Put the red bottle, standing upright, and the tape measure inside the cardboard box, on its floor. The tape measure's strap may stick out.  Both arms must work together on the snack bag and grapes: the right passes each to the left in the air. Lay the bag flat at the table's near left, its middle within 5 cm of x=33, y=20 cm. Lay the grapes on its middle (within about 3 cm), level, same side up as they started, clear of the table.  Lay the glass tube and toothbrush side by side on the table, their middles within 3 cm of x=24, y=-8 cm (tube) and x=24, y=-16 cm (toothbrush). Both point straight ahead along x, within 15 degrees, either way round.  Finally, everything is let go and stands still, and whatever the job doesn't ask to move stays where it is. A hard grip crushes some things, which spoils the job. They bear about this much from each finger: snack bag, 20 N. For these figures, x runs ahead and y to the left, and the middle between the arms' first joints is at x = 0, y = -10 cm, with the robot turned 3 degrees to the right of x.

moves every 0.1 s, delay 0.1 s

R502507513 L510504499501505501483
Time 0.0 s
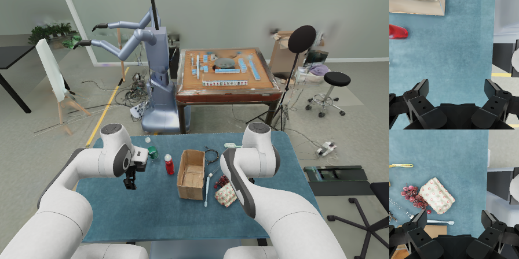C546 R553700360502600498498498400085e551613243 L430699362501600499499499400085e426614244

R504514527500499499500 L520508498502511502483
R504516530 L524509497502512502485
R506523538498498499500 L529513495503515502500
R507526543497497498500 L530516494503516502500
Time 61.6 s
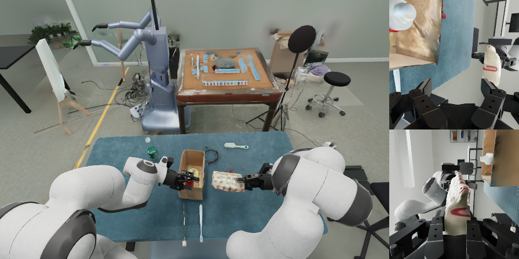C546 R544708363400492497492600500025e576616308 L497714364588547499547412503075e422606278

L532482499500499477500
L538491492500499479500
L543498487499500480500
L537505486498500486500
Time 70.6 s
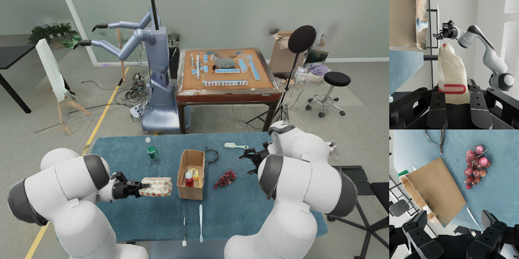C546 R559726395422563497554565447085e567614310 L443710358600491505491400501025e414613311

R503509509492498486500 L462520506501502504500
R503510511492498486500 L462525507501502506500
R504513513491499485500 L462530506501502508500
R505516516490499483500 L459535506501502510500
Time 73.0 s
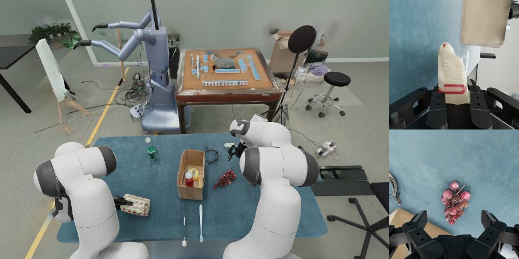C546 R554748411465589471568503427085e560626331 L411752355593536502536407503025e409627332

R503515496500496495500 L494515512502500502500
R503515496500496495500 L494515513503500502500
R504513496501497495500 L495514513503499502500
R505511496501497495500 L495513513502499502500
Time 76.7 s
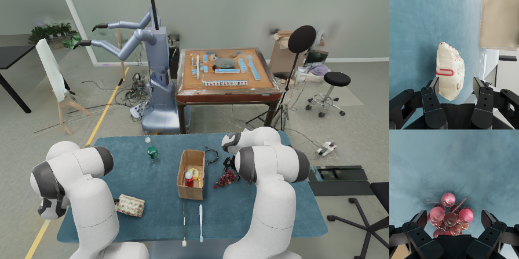C546 R549768404472591470570498429085e558630335 L391753358585552505552415500052e407626331

R498502505 L497478495497501510500
R499500505 L497483492497501509500
R500499504 L497487492497501508500
R500498501 L496490492497500508500
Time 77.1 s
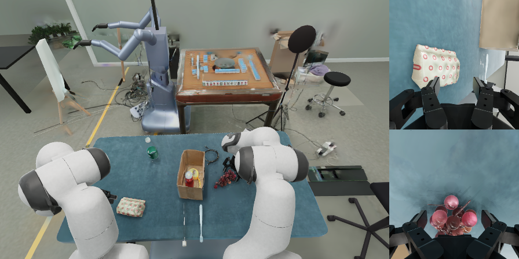C546 R548770405470591470570499429085e558631337 L389745359580559504559420500052e410618320

L496491493496500507500
R500499498 L496492494496500507500
R500499498 L495491494496501507500
R500499498 L495492495497501506500
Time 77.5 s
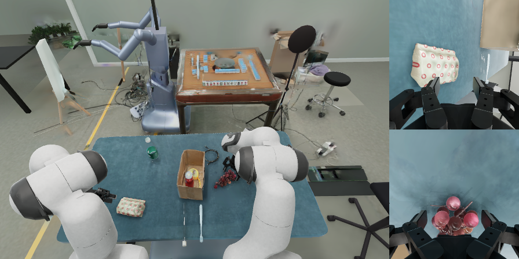C546 R548769406470591470570500429085e558631337 L389741359577563504563423500052e411614314

R500499498 L495495495497501505500
R500499498 L495498495497500504500
R500499498 L495500494497500504500
R501499498 L495502494496501504500
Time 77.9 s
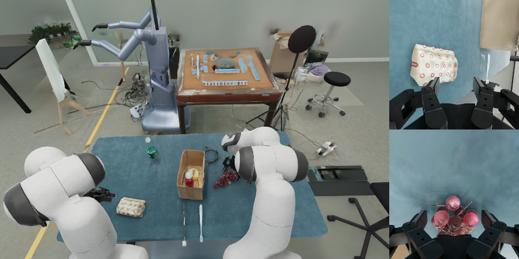C546 R548769406470591470570500429085e558631337 L389739359576564505564424500052e412613310

L495502494496501504500
L497501497497501503500
L498500499
hold
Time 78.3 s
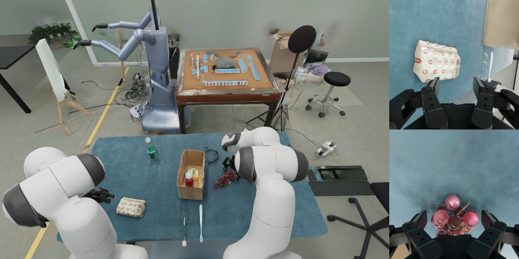C546 R548769405470590470570499429085e558631337 L388740358575567502567425502052e412613310

hold
hold
hold
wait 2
R500499500501500500460 L510490501504505502528
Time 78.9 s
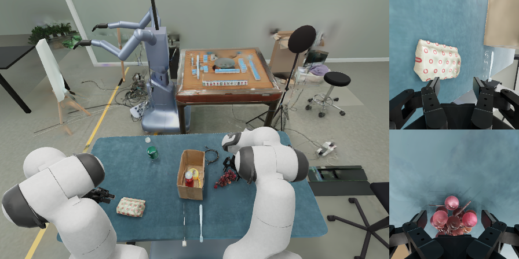C546 R548769405470590470570499429085e558631337 L388739357574567502567426502052e412612309

R500499500501500500460 L519479502507510503528
R500499500500500500460 L529469504511515504526
R500499500500500500460 L536461506514516504515
R500500499500500500460 L532464505513513503500
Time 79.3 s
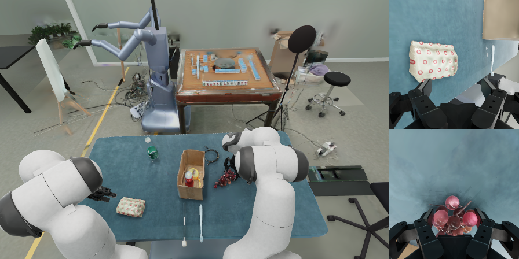C546 R548769406470591470570500429062e558631337 L392736358571570496570429491078e413610302

R500500499500500500460 L533464504513513503500
R500500499500500500460 L533464503513514503500
L528471502511513503500
R500497499 L529470503511514504500
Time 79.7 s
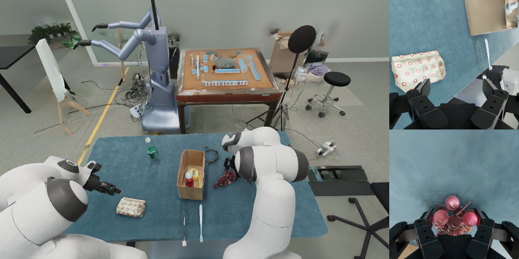C546 R548769406470591470570500429062e558631337 L401725359568573495569433472080e412607283

R500493498 L530469503511515504500
R500492499 L526473503509513504500
R499474498 L530469504511515505500
R499455498 L533466504512517505500
